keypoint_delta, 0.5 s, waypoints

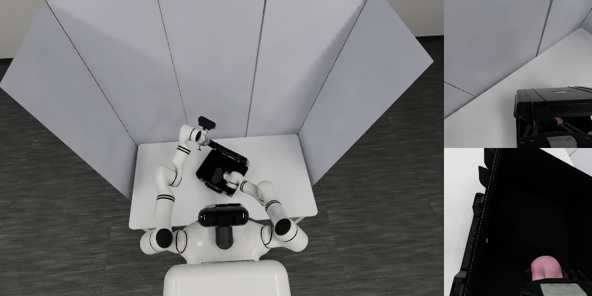R 29 1466 597, -8 88 47, 36 -41 84, 53. L -70 1179 666, 20 92 34, 87 0 -50, 22. Camera 1512, 0 88 48, 100 0 0

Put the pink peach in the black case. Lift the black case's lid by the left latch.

R503502500496502493503495507 L500500500480500511519500488
